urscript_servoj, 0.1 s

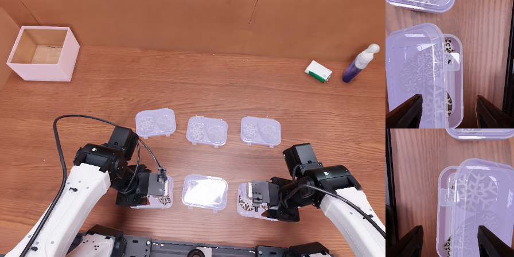R joints 13 67 42 -67 -19 -76, 139 -161 108, -11 32 -94, 99 0 -12, 45. L joints -9 68 43 -68 19 79, 144 173 110, -11 -32 -94, -99 -4 13, 45. Camera 44 42 803, 41 2 -91, 8 -100 1
servoj([0.2328, 1.1657, 0.7284, -1.1646, -0.3385, -1.3245]) # right
rq_move(128) # right
servoj([-0.1491, 1.1907, 0.7456, -1.1913, 0.3385, 1.3776]) # left
rq_move(129) # left

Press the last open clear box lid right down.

servoj([0.2707, 1.0875, 0.5876, -1.0807, -0.3670, -1.2656]) # right
servoj([-0.1913, 1.0996, 0.6037, -1.1090, 0.3565, 1.3158]) # left
